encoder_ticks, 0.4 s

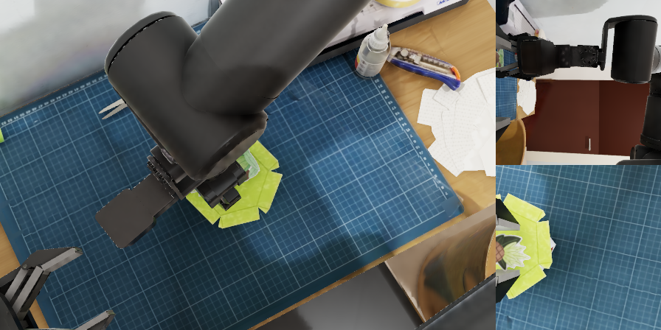R joints -104 -4 125 -104 -87 54 3, 317 4 105, -1 -1 -100, 98 17 -1, 42. L joints -59 75 -116 -99 60 -56 -48, 263 174 232, 0 -100 0, -100 0 0, 68. Camera 172 37 836, 19 -11 -98, -51 -86 0
869,2005,3470,861,1060,2664,2087,42,1372,2905,726,924,2729,1415,1504,68

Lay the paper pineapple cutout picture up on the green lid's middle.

883,2007,3474,870,1067,2659,2086,31,1372,2905,726,924,2729,1415,1504,68
